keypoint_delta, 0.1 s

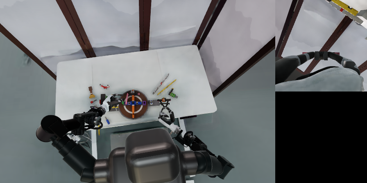R 173 1138 314, 9 -12 99, -84 53 14, 22, tips -30 131 183, -35 170 191, -34 130 137, -57 133 135, -75 133 133. L -108 1019 354, 92 -6 38, -29 52 80, 26, tips 47 129 182, 54 170 190, 48 129 136, 70 130 131, 89 132 128. Camera 1244, -1 93 36, 100 2 0

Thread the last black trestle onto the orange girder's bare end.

R501497501469494500507473494t500499500 L500500500499502504501498496t500501500i500500500r500500500
